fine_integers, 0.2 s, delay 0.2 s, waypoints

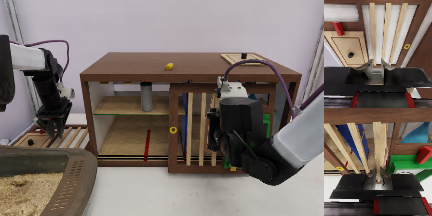R 378 -127 125, 99 2 -15, 2 -100 -1, 11. L 487 371 53, 23 1 -97, 2 -100 0, 26. Camera -145 6 425, 92 2 -40, 2 -100 0
37754,-12654,12534,-23690,-135,-20363,1093,48734,37066,5312,-31153,-341,-3552,2573

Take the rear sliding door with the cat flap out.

37489,-12950,11962,-23854,-303,-20441,0,48820,37151,5305,-31112,-364,-3446,2636
